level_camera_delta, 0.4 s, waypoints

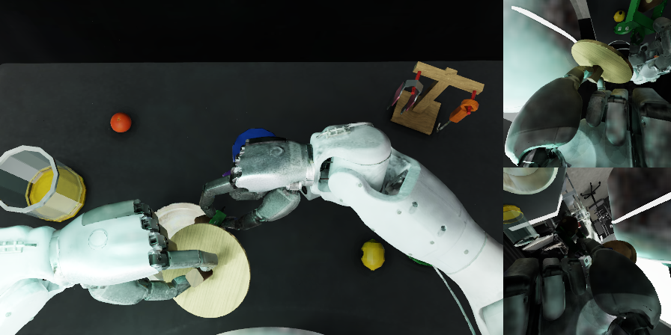R -49 674 90, -63 56 -54, 74 21 -64, 10, tips -46 -83 194, -46 -102 195, -26 -72 102, -8 -80 92, 10 -87 83. L -68 578 8, 67 73 -15, 64 -45 63, 16, tips -41 85 190, -43 112 191, -23 77 100, -6 82 91, 13 89 80. Camera 951, 0 97 24, 100 0 0

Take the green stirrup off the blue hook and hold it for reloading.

R500500500500500500490i500501500 L500495500500500500484t500499500i500500500
